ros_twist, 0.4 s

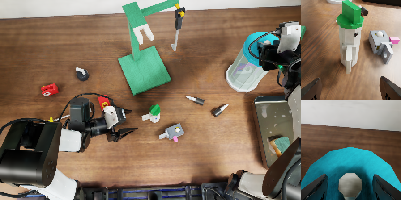R 424 -367 230, 86 10 -50, 12 -99 1, 50. L 248 71 63, 24 -90 -36, -96 -28 5, 65. Camera -1 5 890, 36 0 -93, -4 -100 -1

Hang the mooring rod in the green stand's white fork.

right_twist: {linear: {x: -0.068, y: 0.000, z: 0.034}, angular: {x: 0.04, y: 0.09, z: 0.02}}
right_gripper: {position: 0.050}
left_twist: {linear: {x: 0.007, y: 0.053, z: 0.017}, angular: {x: 0.03, y: 0.50, z: 0.45}}
left_gripper: {position: 0.066}
